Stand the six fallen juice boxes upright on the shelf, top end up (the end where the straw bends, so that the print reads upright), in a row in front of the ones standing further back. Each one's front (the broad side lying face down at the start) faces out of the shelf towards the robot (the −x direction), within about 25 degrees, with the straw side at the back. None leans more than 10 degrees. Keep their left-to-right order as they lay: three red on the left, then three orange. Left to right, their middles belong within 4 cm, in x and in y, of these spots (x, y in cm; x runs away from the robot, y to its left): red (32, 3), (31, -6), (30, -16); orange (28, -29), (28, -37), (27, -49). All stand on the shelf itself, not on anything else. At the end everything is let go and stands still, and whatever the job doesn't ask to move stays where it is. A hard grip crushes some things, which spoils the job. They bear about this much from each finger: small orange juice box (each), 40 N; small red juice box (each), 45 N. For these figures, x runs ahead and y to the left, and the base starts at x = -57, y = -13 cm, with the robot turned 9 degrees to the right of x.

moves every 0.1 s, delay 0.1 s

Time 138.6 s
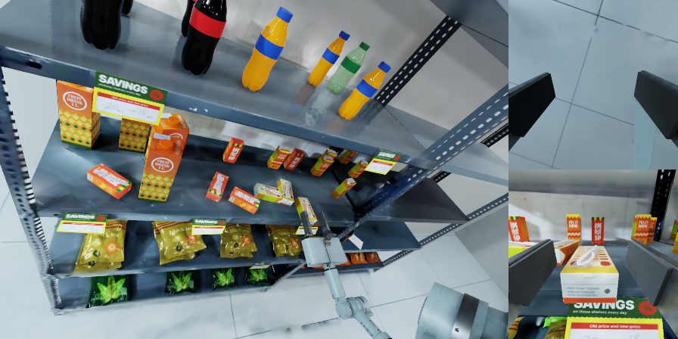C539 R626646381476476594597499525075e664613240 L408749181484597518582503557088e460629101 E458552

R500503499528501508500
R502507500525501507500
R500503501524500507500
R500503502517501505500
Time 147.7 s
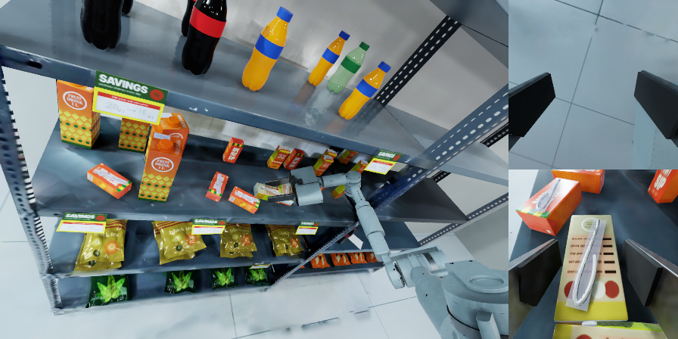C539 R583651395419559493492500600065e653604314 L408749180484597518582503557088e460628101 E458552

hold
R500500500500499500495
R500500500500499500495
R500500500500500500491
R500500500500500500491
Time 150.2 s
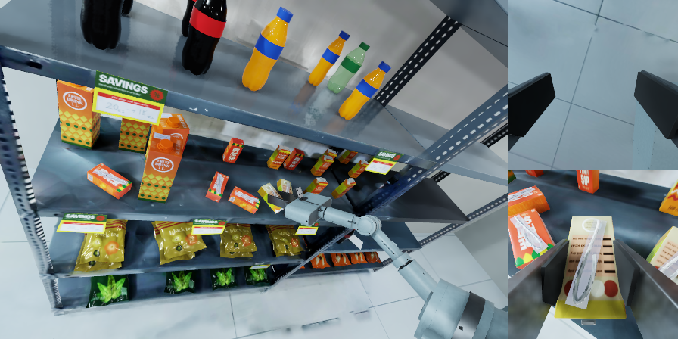C539 R586645385451560564579500561043e679595268 L408749180484597518582503557088e460628101 E458552

R510497490501527500500e455569459
R508497492500523501500
R506498494500516500500
R502496496501511501500
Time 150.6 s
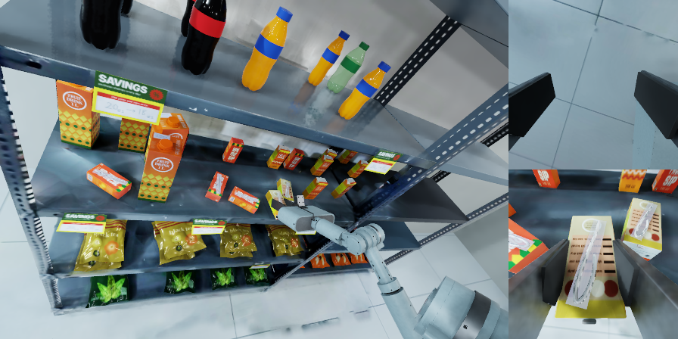C539 R590645380476560576595499530042e666614256 L408749180484597518582503557088e460628101 E458552

R501499498500506501500
hold
hold
hold
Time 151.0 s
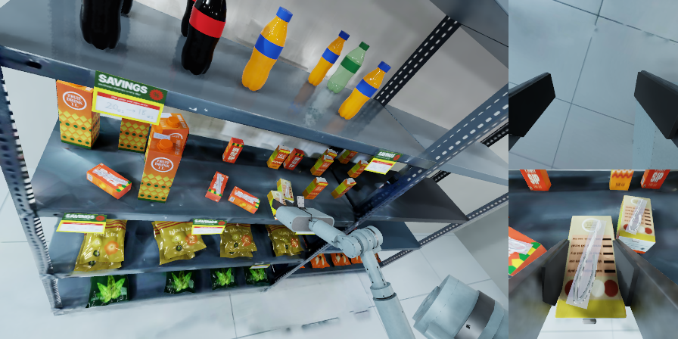C539 R591645380480560577597500525042e660619253 L408749180484597518582503557088e460628101 E458552

hold
R500509500
R500517500
R500517499
R500513499
R500507499
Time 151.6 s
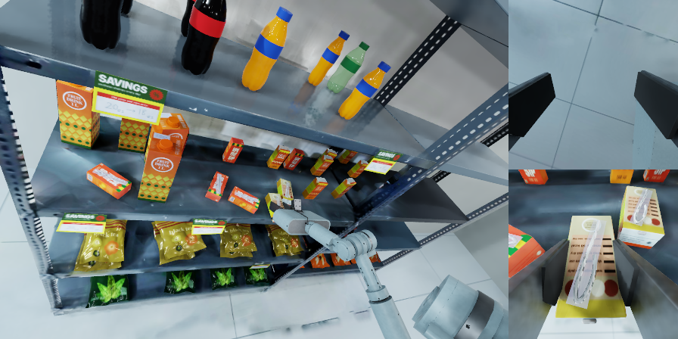C539 R591650380480560578597500525042e659620252 L408749180484597518582503557088e460628101 E458552

hold
hold
hold
R500500500500500500533
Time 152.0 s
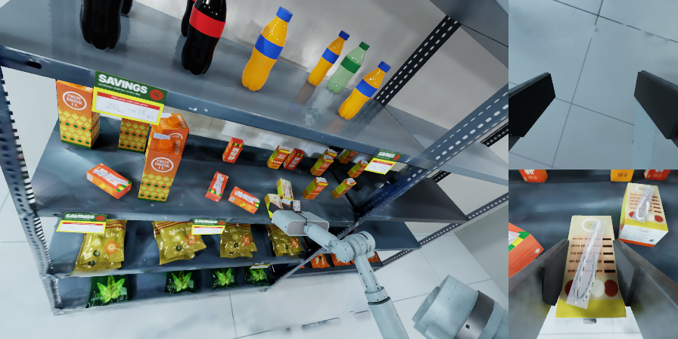C539 R591650380480559578597500525050e659620251 L408749180484597518582503557088e460628101 E458552

R500500500500500500533
R500501500500500500518
hold
hold
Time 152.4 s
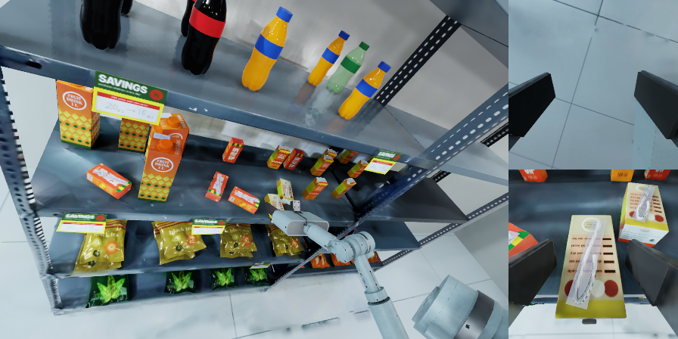C539 R591650380480559578597500525075e659620249 L408749180484597518582503557088e460628101 E458552

hold
R500498499507500502500
R501496498514500503500
R502498494521500505500
R502498492527500508500
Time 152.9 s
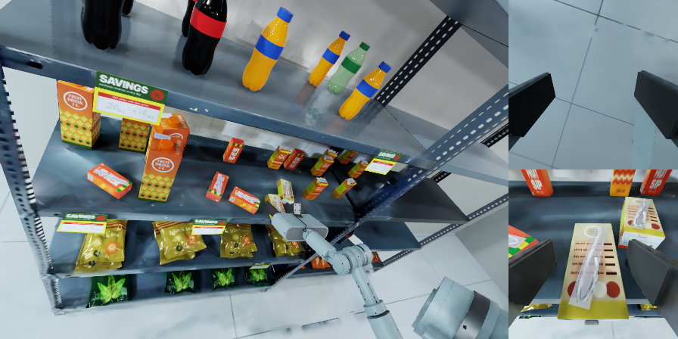C539 R590647381476539589597499526075e654621238 L408749180484597518582503557088e460628101 E458552

R503501489528501509500
R504503489529501508500
R504504490529501508500
R503504492529501508500
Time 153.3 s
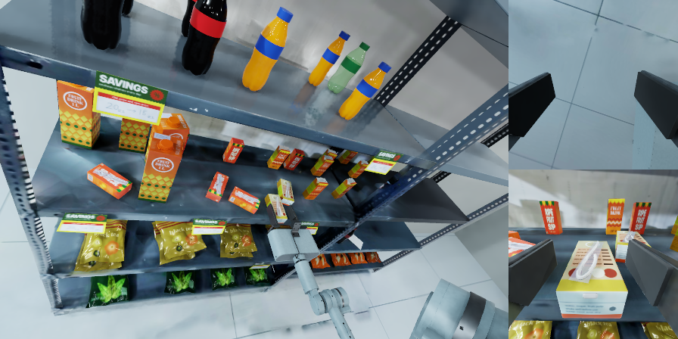C539 R591646376474492596597499526075e637627223 L408749181484597518582503557088e460628101 E458552

R503503493530501509500
R502503494530501509500
R502504495528501508500
R501504497526500507500
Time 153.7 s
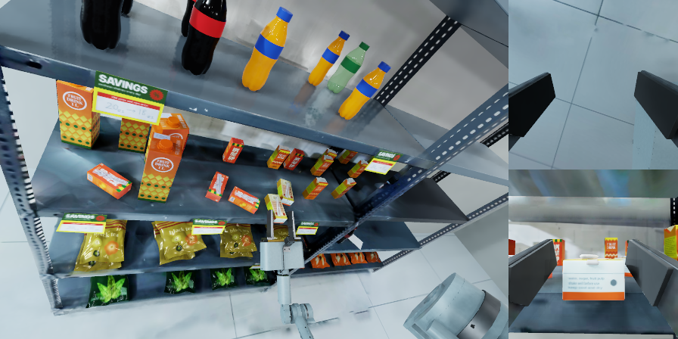C539 R592647371480443579597500525075e620638239 L408749181484597518582503557088e460628101 E458552

R500503499519500505500
R501501501512500504500
R500500501506500502500
R500500502
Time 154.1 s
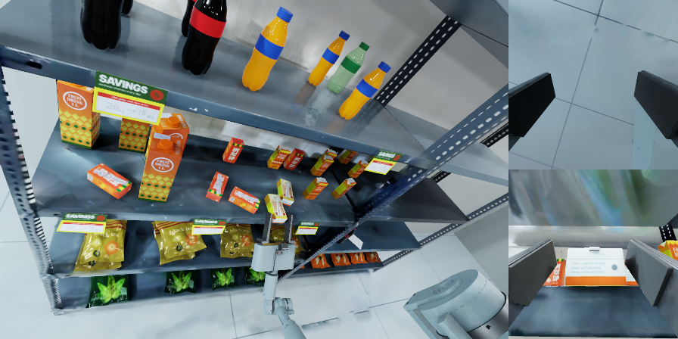C539 R592647371482430569597500525075e613642253 L408749180484597518582503557088e460628101 E458552

hold
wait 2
R500500500500500500495
R500500500500500500495
R500500500500500500491
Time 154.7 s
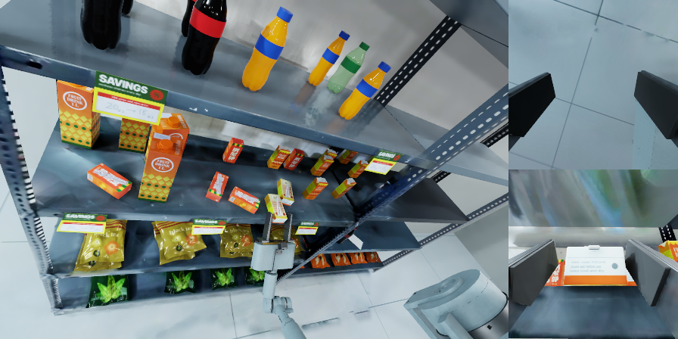C539 R592647371482430569597500525069e613642254 L408749180484597518582503557088e460628101 E458552

R500500500500500500491
R500500500500500500491
R500500500500500500491
R500500500500500500491
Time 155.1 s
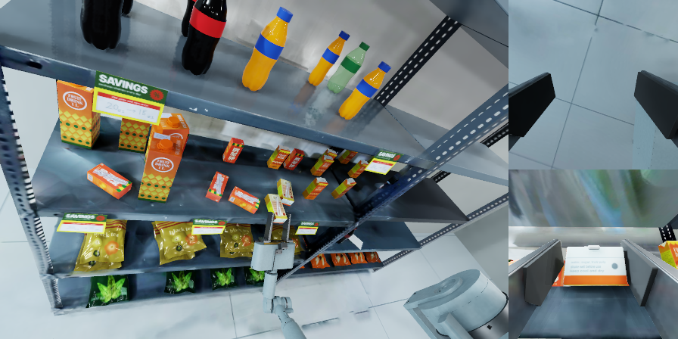C539 R592647371482430569597500525057e613642254 L408749180484597518582503557088e460628101 E458552

R500499500500500500491
R500499500500500500491
R499500500500500500491
R499500500500500500491
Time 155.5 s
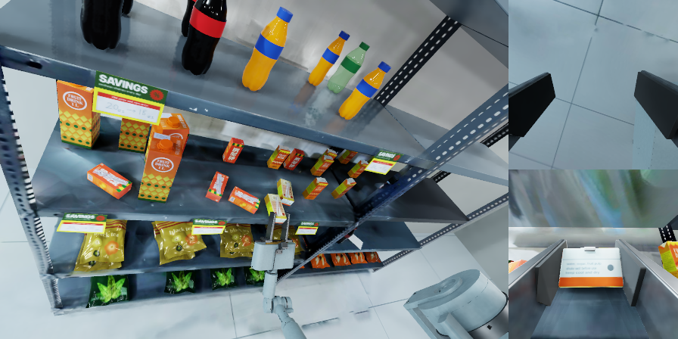C539 R592647371482430569597500525048e613642254 L408749180484597518582503557088e460628101 E458552

R500500500500500500495
R500500500500500500495
R499491502496500499495
R499484505492500498505
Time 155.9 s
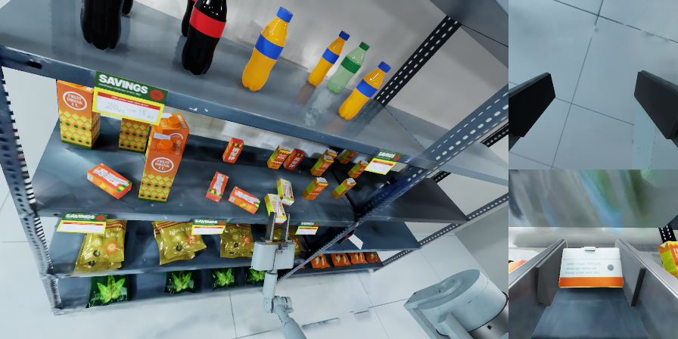C539 R592645373482434573597500525048e617640247 L408749180484597518582503557088e460628101 E458552

R499476505485499496500
R498470508479499494500
R497474509476499493500
R496478511474499493500
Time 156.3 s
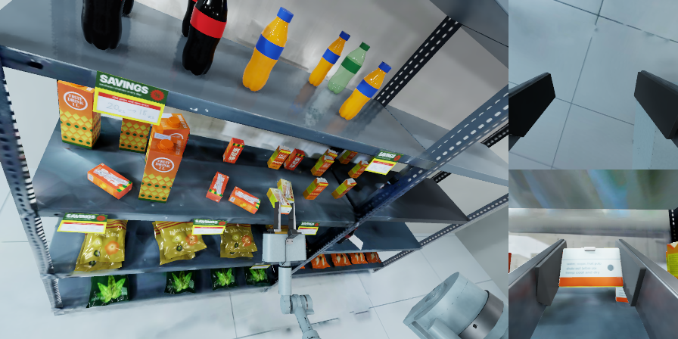C539 R592637378477459588597500525048e627634232 L408749181484597518582503557088e460628101 E458552

R495483514474499493500
R494482515475498492500
R494488518473498492500
R493488519474498492500
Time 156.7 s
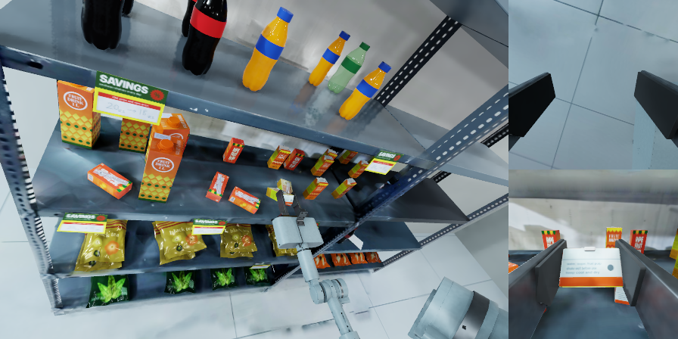C539 R590632385474502597597500526048e645625232 L408749181484597518582503557088e460628101 E458552

R492486521476498492500
R492488523476498492500
R491488524475498492500
R491490525476498492500
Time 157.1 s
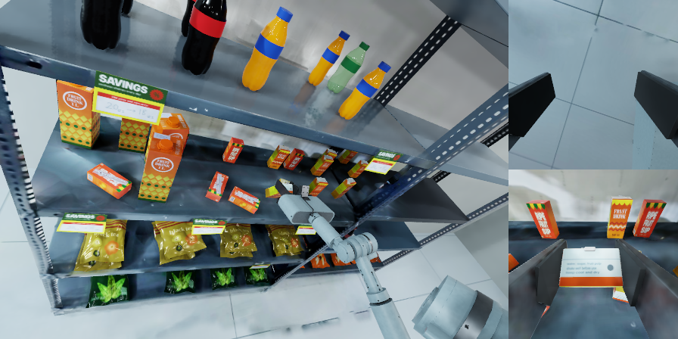C539 R588631393475544586596500528048e660618259 L408749181484597518582503557088e460628101 E458552

R494495523480499493500e500485584
R494501520483499494500
R494505515488499496500
R497506511492500498500
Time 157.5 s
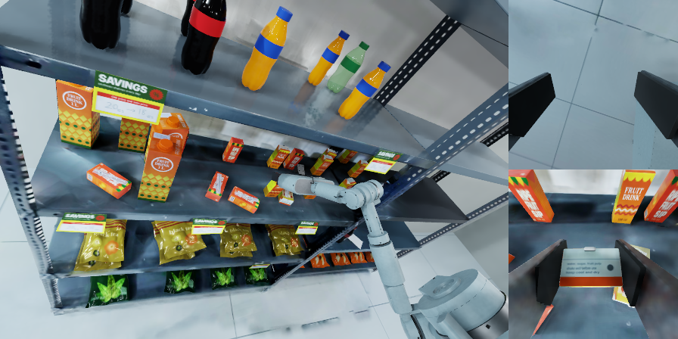C539 R585631401478567571596499529048e660614288 L408749180484597518582503557088e460628101 E458552

R498507506495500499500
R498507504
R499504502
R501502500
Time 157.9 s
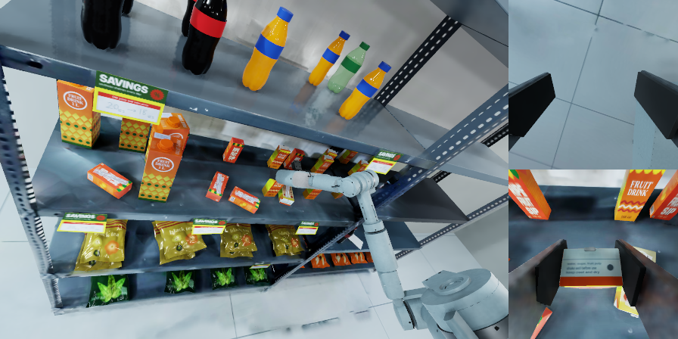C539 R585634403479570568596500529048e658613293 L408749180484597518582503557088e460628101 E458552

R500501500
hold
R500500500499500499517
R501501500499500499517
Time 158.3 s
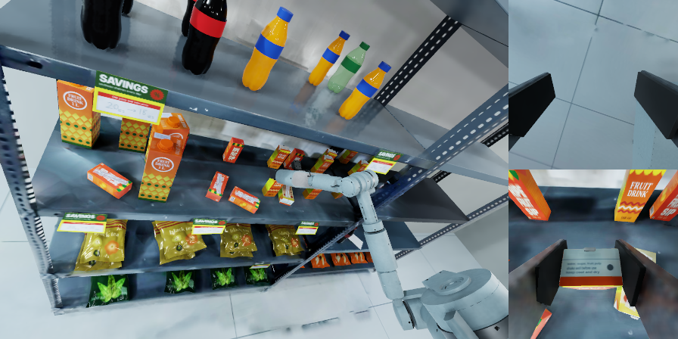C539 R585635403480571567596500529059e658613293 L408749180484597518582503557088e460628101 E458552

R500499500500500500506
hold
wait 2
R504499489502500501500
R507499477503499501500
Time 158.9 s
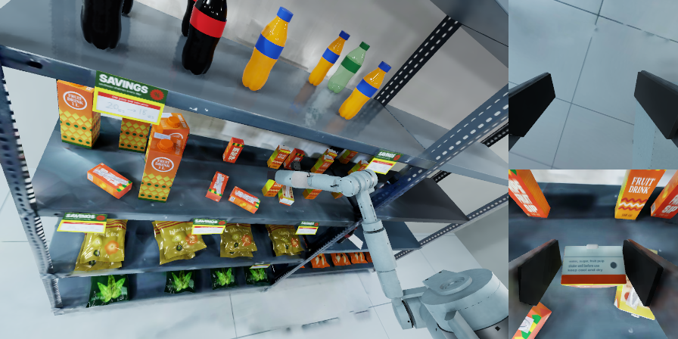C539 R585634400479570569595500530065e661612287 L408749180484597518582503557088e460628101 E458552

R514502464505500501500
R519504456507501502500
R521510465506501502500
R520513480506503502500
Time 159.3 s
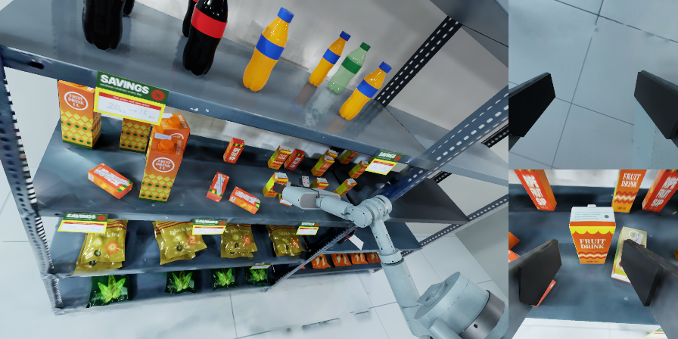C539 R592635387477562575596500529065e667611269 L408749181484597518582503557088e460628101 E458552

R525515494508505502500
R528517503508507502500
R525513506506506502500
R519509506503504501500
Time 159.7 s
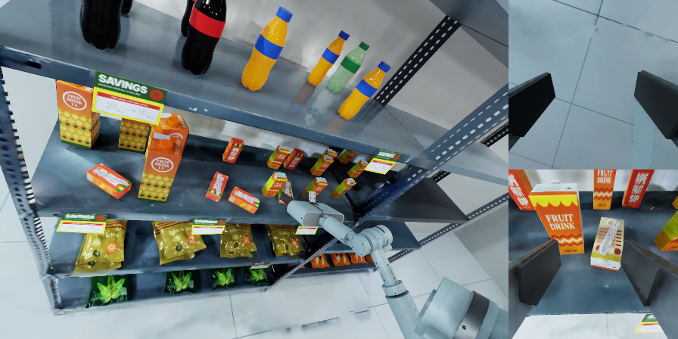C539 R601640387482552583598500521065e667613252 L408749181484597518582503557088e460628101 E458552

R510504503
R502501500
hold
hold
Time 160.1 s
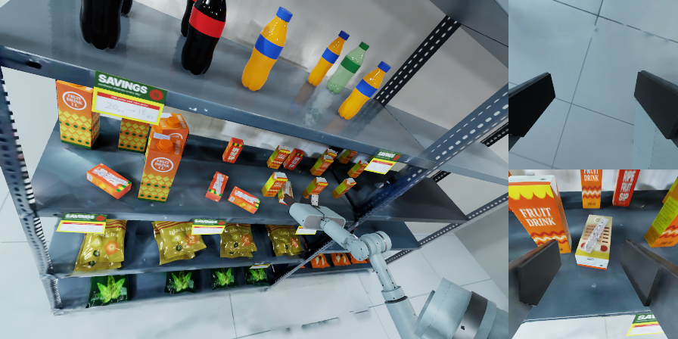C539 R604641388484551584598500519065e665614250 L408749181484597518582503557088e460628101 E458552

R511498506499504500495
R521497511499507500495
R522495516500509500500
R520495517499510500500
R501494515501507501500
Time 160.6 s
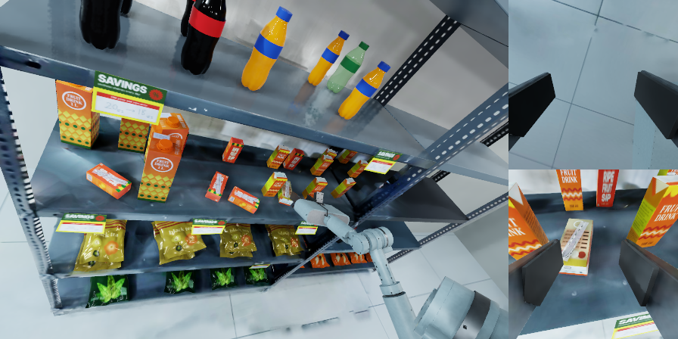C539 R613640393495553585600499507061e661618253 L408749181484597518582503557088e460628101 E458552

R483495511503504501500
R477506508502503500500
R475515507
R483520505
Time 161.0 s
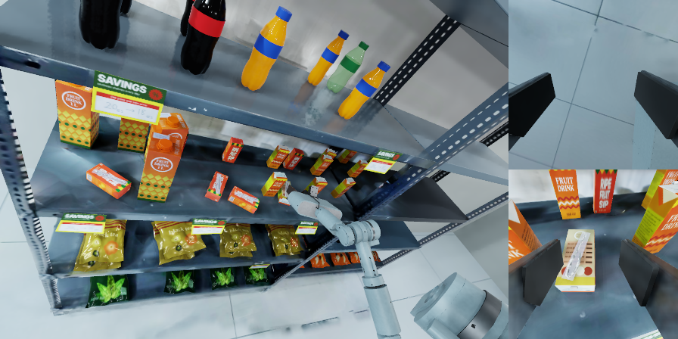C539 R605642398499550586600499502061e652626257 L408749181484597518582503557088e460628101 E458552

R492523503
R498519502
R499514501
R500506500
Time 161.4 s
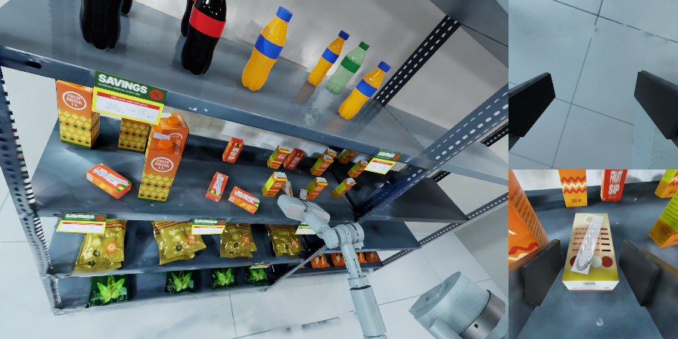C539 R604650399499550586600499502061e648629257 L408749181484597518582503557088e460628101 E458552

hold
hold
hold
R500500500499500500495
R500500500499500500495
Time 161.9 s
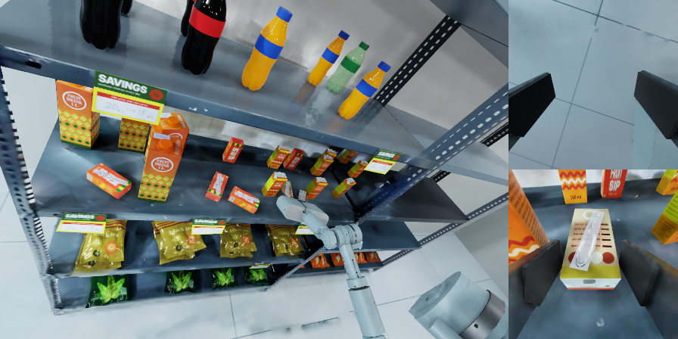C539 R604651398499551586600499502058e647629256 L408749181484597518582503557088e460628101 E458552

R500500501500500500491
R500500500500500500491
R500500500500500500491
R500500500500500500491
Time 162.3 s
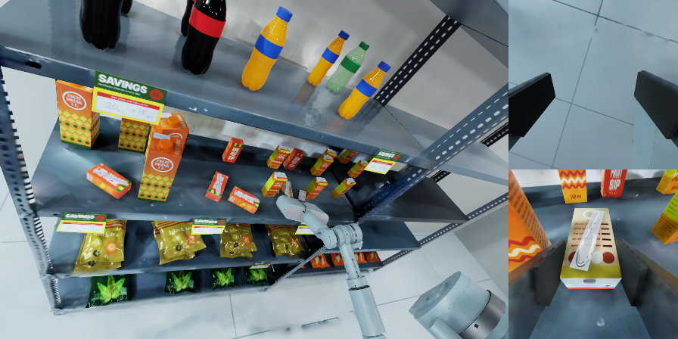C539 R603650399499551586600499502047e647629257 L408749181484597518582503557088e460628101 E458552

R500500500500500500491
R500500500500500500491
R500500500500500500491
R500500500500500500495
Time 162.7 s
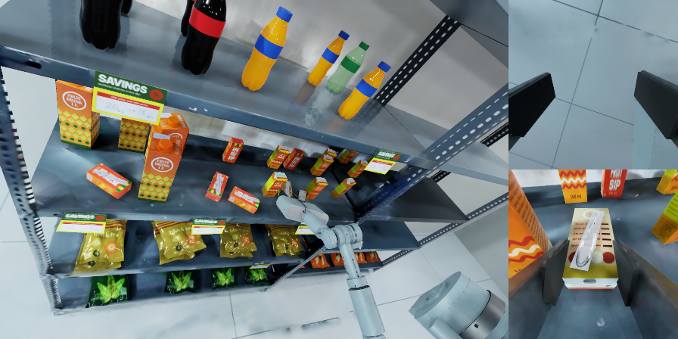C539 R603650399499551586600499502042e648629257 L408749181484597518582503557088e460628101 E458552

R500500500500500500495
R500492496500499500495
R501485492500497500505
R503485483500494500500
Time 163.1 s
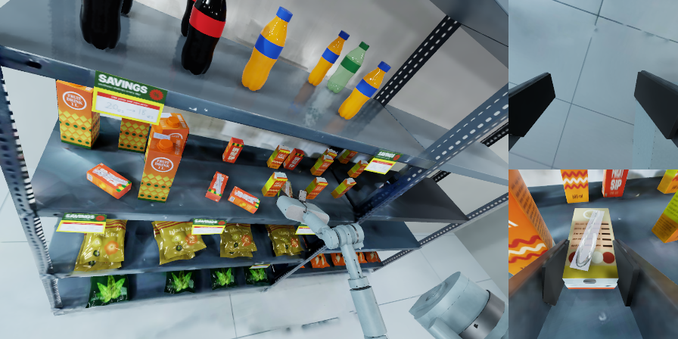C539 R603648397497551586600500504042e652626254 L408749181484597518582503557088e460628101 E458552

R505487474500492500500
R506493466500490500500
R507497461500488499500
R507501468499490499500
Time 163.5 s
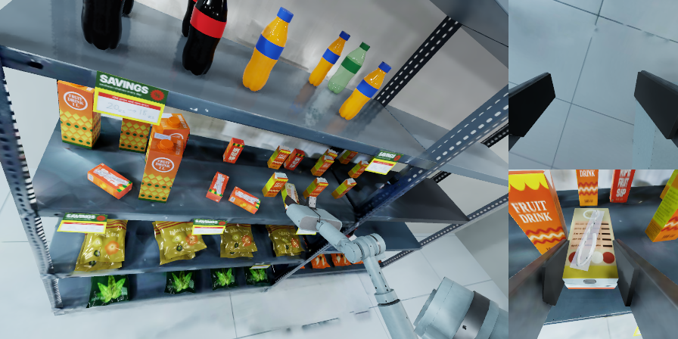C539 R605643383483550585598501519042e665614246 L408749181484597518582503557088e460628101 E458552

R507505476498494499500
R503500489500497499500
R501500497
hold
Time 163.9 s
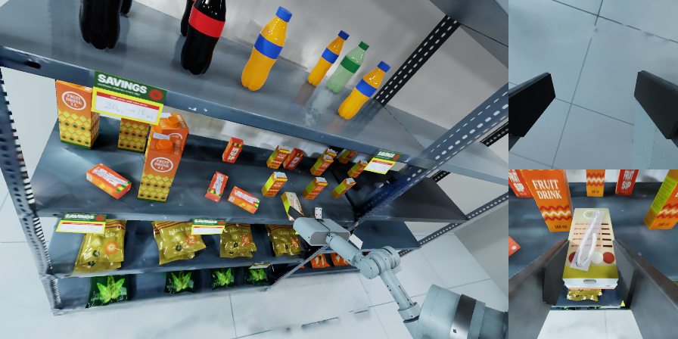C539 R607644377479551583597500524042e673603240 L408749181484597518582503557088e460629101 E458552

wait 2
R500509500
R500518500
R501517499
R500512499
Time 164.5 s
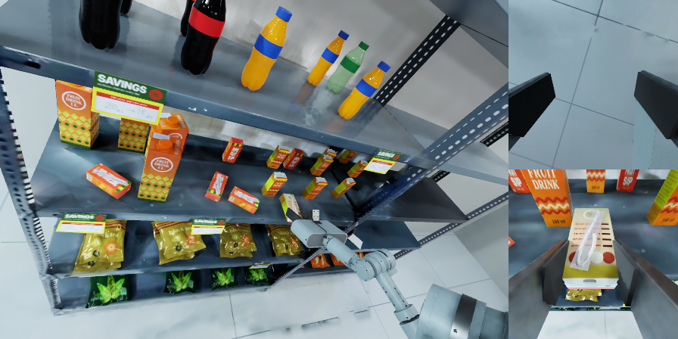C539 R607649377479551583597500525042e672604239 L408749181484597518582503557088e460629101 E458552

R500506500
hold
hold
hold
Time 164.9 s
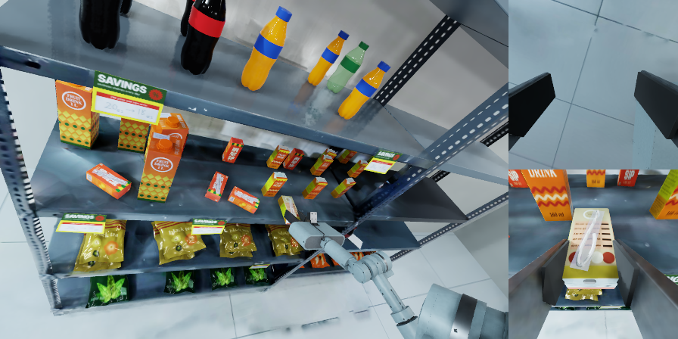C539 R606650377479551583597500525042e671605239 L408749181484597518582503557088e460629101 E458552

R500500500500500500533
R500500500500500500533
R500500500500500500518
hold
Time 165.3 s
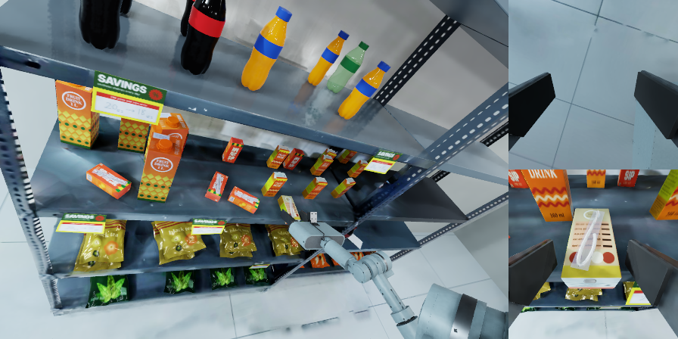C539 R606650378479551583597500525075e670606237 L408749181484597518582503557088e460628101 E458552

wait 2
R500498500506500502500
R500497500512500504500
R501499497519500505500
R501497497525500507500
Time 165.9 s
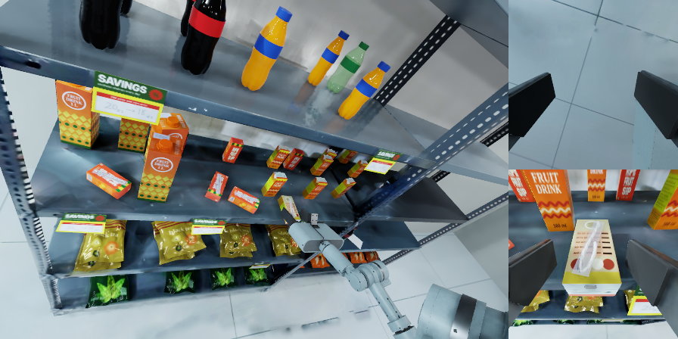C539 R606647379476532592597499526075e664610231 L408749181484597518582503557088e460628101 E458552

R503501496527501508500
R503502496527501508500
R501503497528501508500
R500502498528501509500
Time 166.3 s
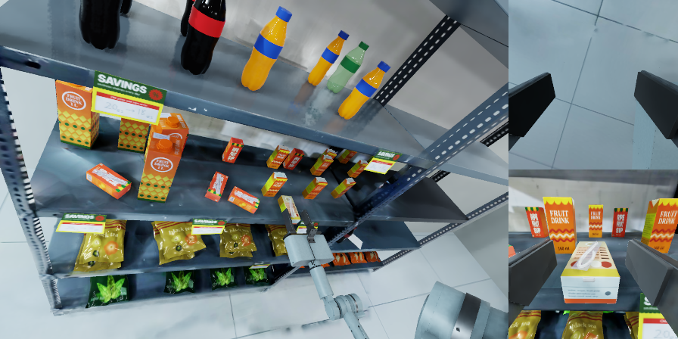C539 R607646377475487596597499525075e648621226 L408749181484597518582503557088e460628101 E458552

R502506499527501509500
R502504499528500508500
R500503500526500507500
R500504501523501507500
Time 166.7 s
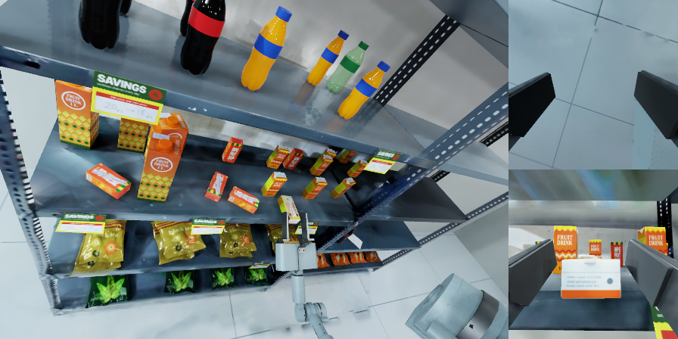C539 R607646375479441578597500525075e630635244 L408749181484597518582503557088e460628101 E458552

R500503503517501505500
R501504503511500503500
R500500503505500502500
R500500503
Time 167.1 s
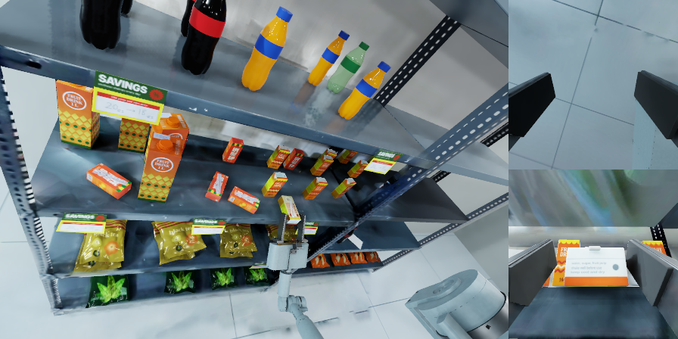C539 R606647376482430569597500525075e622640259 L408749180484597518582503557088e460628101 E458552

hold
hold
hold
R500500500500500500495
R500500500500500500495
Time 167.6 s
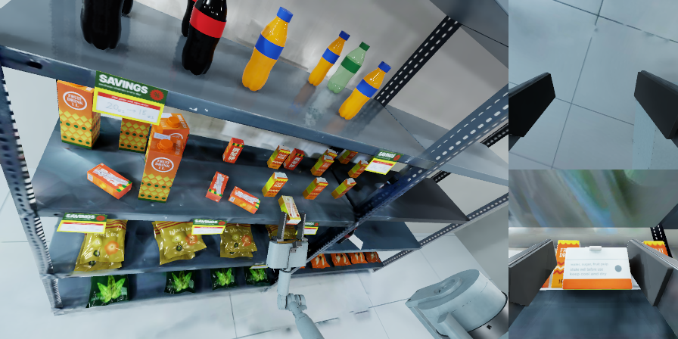C539 R606647376482430569597500525072e622640259 L408749181484597518582503557088e460628101 E458552

R500500500500500500491
R500500500500500500491
R500500500500500500491
R500500500500500500491
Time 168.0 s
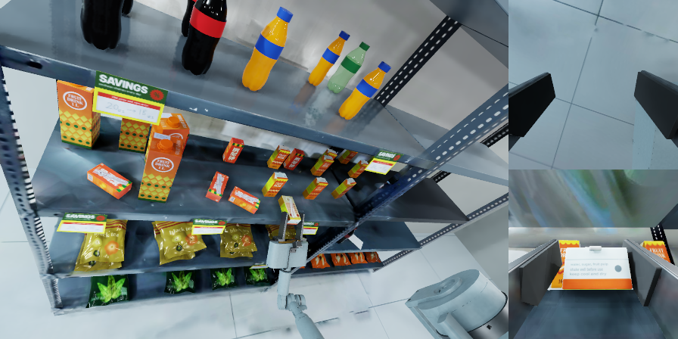C539 R606647376482430569597500525058e622640259 L408749181484597518582503557088e460628101 E458552

R500500500500500500491
R500500500500500500491
R500499500500500500491
R500500500500500500491
